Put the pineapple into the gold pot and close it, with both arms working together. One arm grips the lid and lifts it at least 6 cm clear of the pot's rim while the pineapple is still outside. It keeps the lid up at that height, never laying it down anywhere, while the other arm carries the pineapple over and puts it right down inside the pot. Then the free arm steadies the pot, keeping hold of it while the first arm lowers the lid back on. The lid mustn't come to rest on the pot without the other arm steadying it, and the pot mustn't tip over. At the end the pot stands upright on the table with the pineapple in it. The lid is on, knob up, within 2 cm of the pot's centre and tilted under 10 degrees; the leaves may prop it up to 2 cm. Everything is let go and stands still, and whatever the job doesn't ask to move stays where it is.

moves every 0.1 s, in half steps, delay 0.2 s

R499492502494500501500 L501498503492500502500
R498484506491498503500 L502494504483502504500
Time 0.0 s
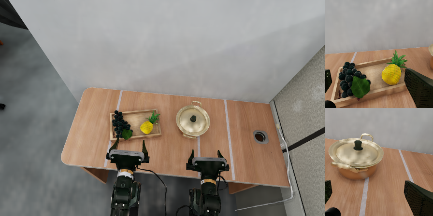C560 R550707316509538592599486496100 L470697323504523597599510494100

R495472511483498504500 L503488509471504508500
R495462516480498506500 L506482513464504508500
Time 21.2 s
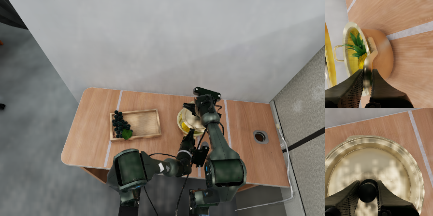C560 R547704360512593534595499468022 L537716336529557577482582445011

R482540510
R487536508
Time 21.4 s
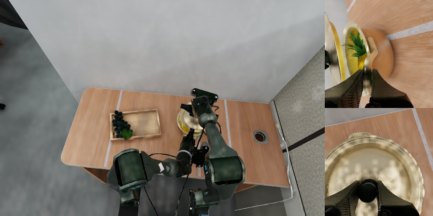C560 R545707361513593534595499467022 L537716336529557577482582445011

R491532506
R493524507
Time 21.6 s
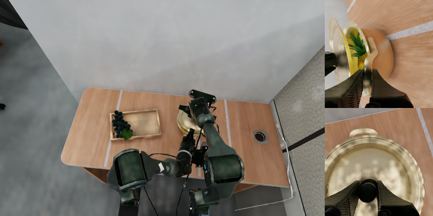C560 R543710361513593534594499467022 L537716336529557577482582445011

R493522507
R493524507
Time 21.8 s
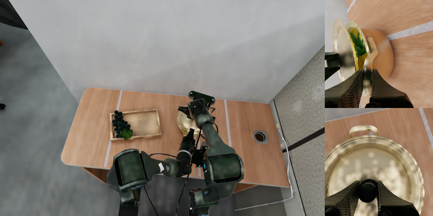C560 R543712360513593534594499467022 L537716336529557577482582445011

R492526505
R492526505
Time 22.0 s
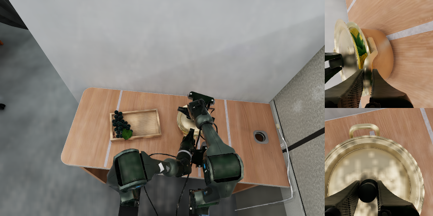C560 R542713360513593535594499467022 L537716336529557577482582445011

R494520506
R496516507
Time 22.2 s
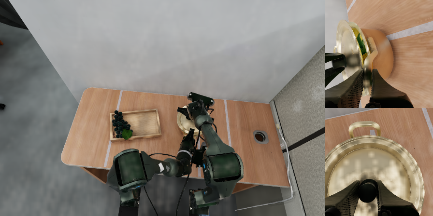C560 R542714360513593535594499467022 L537716336529557577482582445011

R497512508
R497510508
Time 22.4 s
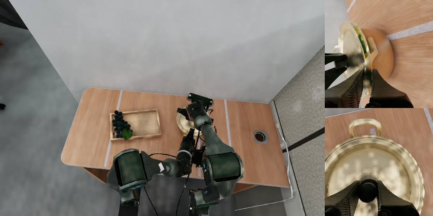C560 R542715360513593535594499467022 L537716336529557577482582445011

R497510508
R497510508
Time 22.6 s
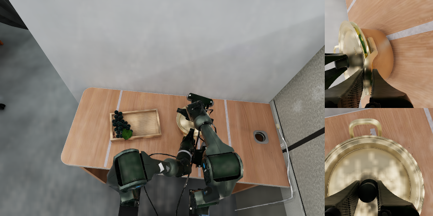C560 R542715360513593535594499467022 L537716336529557577482582445011

R498508506
R499504504
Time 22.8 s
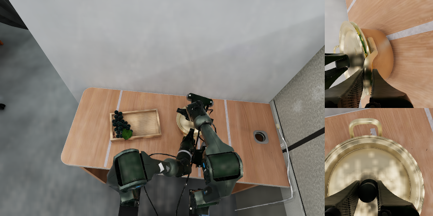C560 R542715360513593535594499467022 L537716336529557577483582445011

R500504500
hold
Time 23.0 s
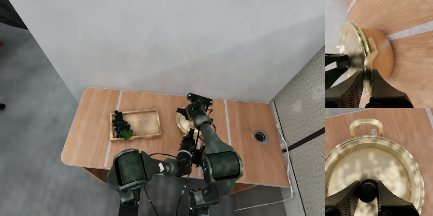C560 R541716361513593535595500467022 L537716336529557577483582445011

hold
hold
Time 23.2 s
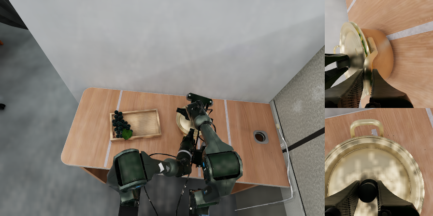C560 R541716361512593535595500467022 L537716336529557577483582445011

hold
R500502500499500502539
R500502500499500502539
R500502500500500500528
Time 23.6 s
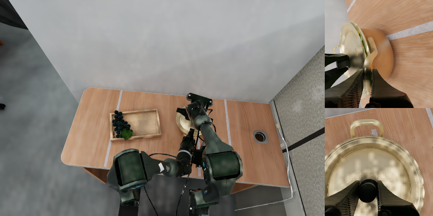C560 R541716361512593535595500467026 L537716336529557577483582445011

R497496501500500500508
R498496499
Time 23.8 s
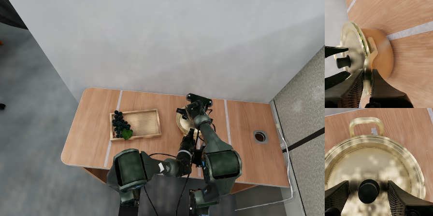C560 R541717361513593534595499467055 L537716336529557577483582445011

hold
hold
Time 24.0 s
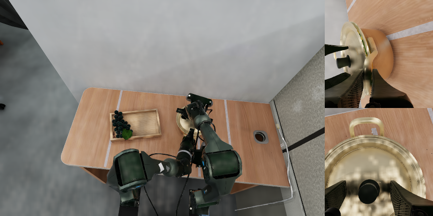C560 R541717361513593534595499467059 L537716336529557577483582445011

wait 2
R499486497 L500500500500500500514
R499476494 L500500500500500500510
R498460489 L500500500500500500506
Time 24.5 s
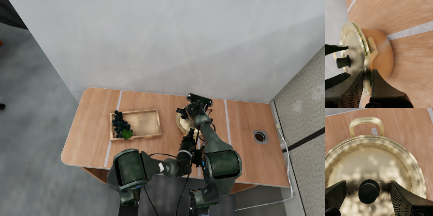C560 R541717361513593534595499467059 L537716336529557577483582445012

R495446485
R503438481 L496490488
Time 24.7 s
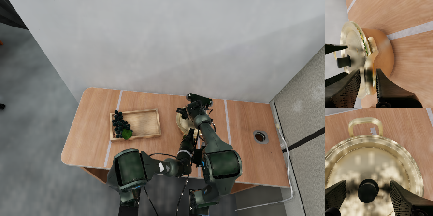C560 R542716360513593534594499467059 L537716336529557577483582445021

R511434479 L493480478
R519442479 L482470472
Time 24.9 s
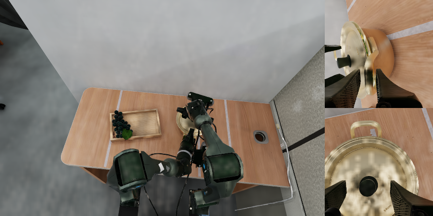C560 R542712359513593534594499467059 L537716336529557577482582446021

R523448479 L472466470
R521462483 L462470482
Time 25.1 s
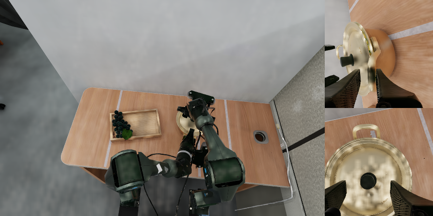C560 R542707358513593534595499468059 L536713334529557577483582446021

R515472488 L459482493
R510480492 L463492498
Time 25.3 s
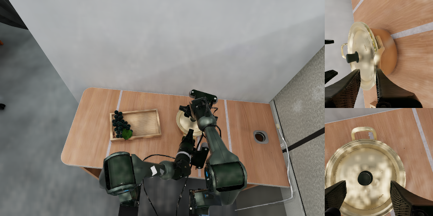C560 R543703357513593534595499468059 L535709333530556577484583446021

R509482494 L469496499
R508484495 L475500498
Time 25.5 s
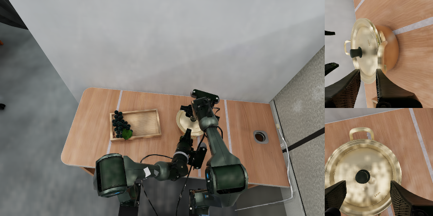C560 R544702356513593534595499468059 L532707332530556578484583446021

R505486496 L479502499496502502529
R504488498 L481504497496502502529
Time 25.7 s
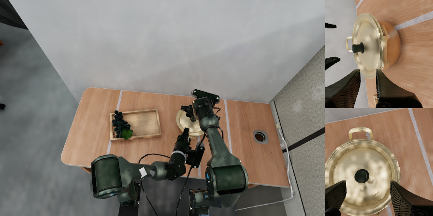C560 R545701355513593534595499468059 L529706333529555578484583447021

R504490498 L483504496496504502517
R504490498 L483506496
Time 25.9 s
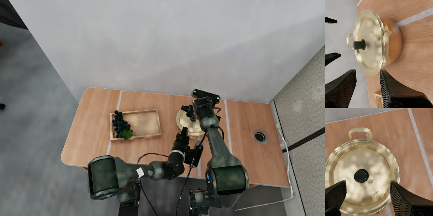C560 R545701355513593534595499468059 L528705333528555578484583447040

R503490499 L487508494
R503492499 L493510493
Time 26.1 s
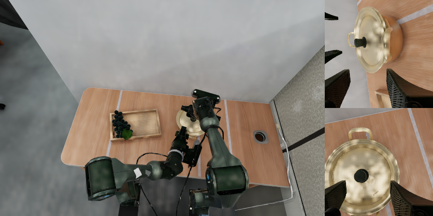C560 R545701355513593534595499468059 L526704334528555578484583447049

R503494499 L497510493
L500512493
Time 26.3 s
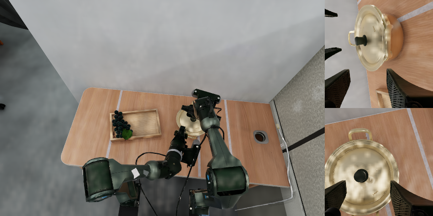C560 R545700355512593534595499468059 L525704334529555578483583447049

L500512493
L500512493
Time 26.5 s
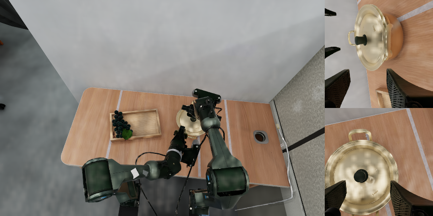C560 R545700355512593534595499468059 L525704334528555578483583447049

L499510494
L499506497
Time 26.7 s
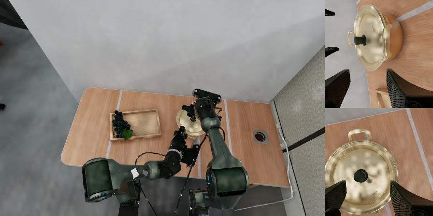C560 R546700355512593534595499468059 L525704334529556578483583447049

hold
hold
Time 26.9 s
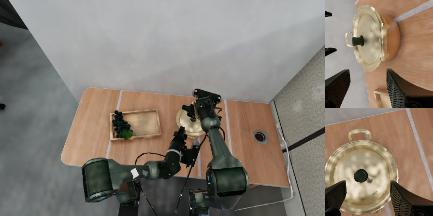C560 R545700355512593534595499468059 L525705333529557577482582446049

hold
hold
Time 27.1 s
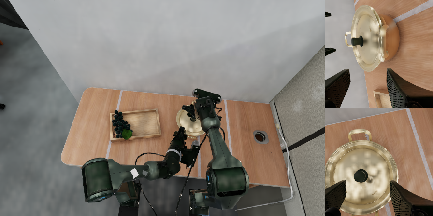C560 R545700355512593534595499468059 L525705333529557577482582446049

hold
hold
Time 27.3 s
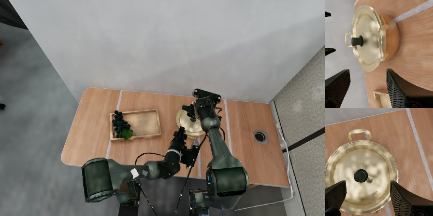C560 R546700355512593534595499468059 L525705333529557577482582446049

hold
hold
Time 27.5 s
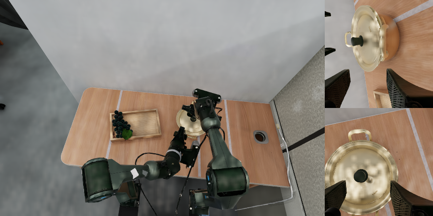C560 R546700355512593534595499468059 L525705333529557577482582446049

hold
hold
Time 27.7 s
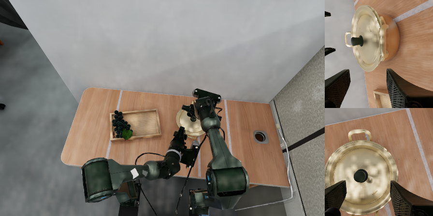C560 R546700355512593534595499468059 L525705333529557577482582446049

hold
hold
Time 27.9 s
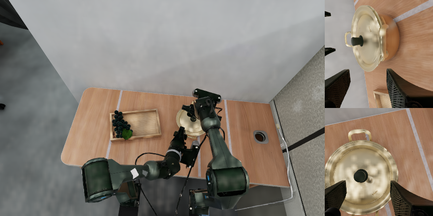C560 R546700355512593534595499468059 L525705333529557577482582446049

hold
hold
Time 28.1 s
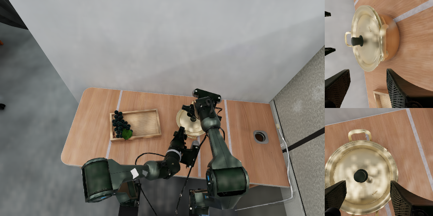C560 R546700355512593534595499468059 L525705333529557577482582446049

done
